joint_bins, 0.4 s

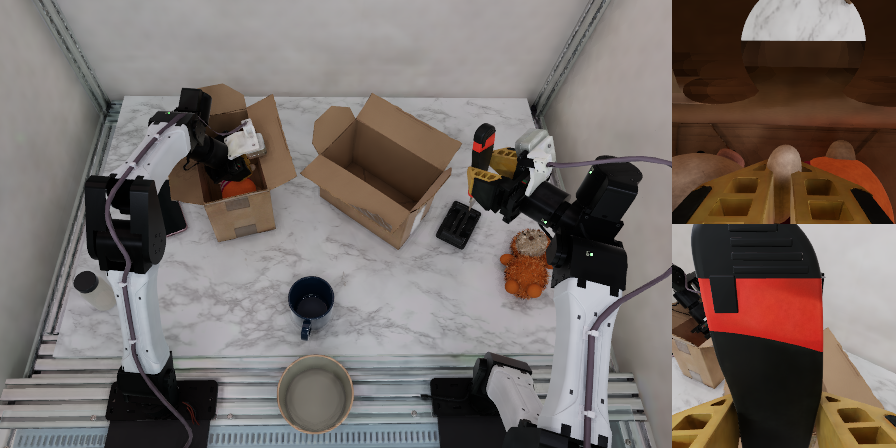R joints -16 53 61 -26 -59 -17, 283 -242 374, 73 67 -17, 68 -73 1, 35. L joints -5 125 102 -49 30 64, 477 174 92, 21 -53 -82, -96 -29 -6, 5. Camera -157 6 973, 49 -3 -87, -1 -100 3

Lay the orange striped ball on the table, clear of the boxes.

128 128 128 128 128 128 0 127 124 144 109 128 127 0
